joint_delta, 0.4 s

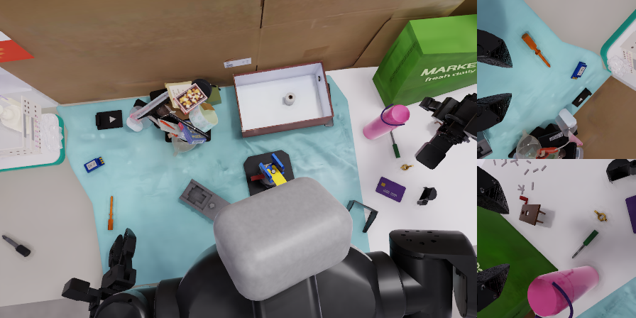R joints -25 -111 47 -125 31 -7 54, 337 -524 213, 26 -33 -91, 69 72 -6, 71. L joints 92 45 3 -126 76 -40 -2, 122 380 87, 82 3 -58, 40 -75 52, 36. Camera 139 44 1116, 16 -2 -99, -12 -99 0

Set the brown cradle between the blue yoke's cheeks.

R571583586591566694431501 L425418533602450488589501
